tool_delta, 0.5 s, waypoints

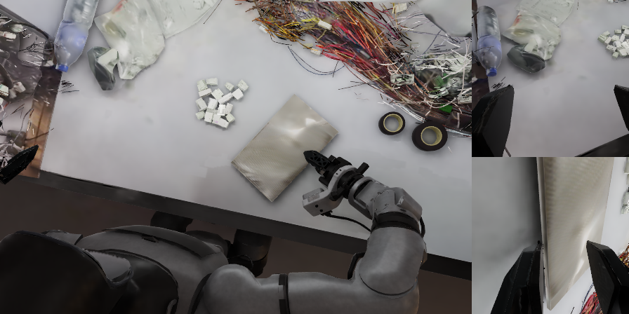R 54 682 27, -56 70 45, -50 -71 49, 33. L -458 467 59, 41 58 70, 86 0 -50, 80. Camera 713, -16 99 5, 99 16 0

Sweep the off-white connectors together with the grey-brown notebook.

R504483411502500499524 L500500500
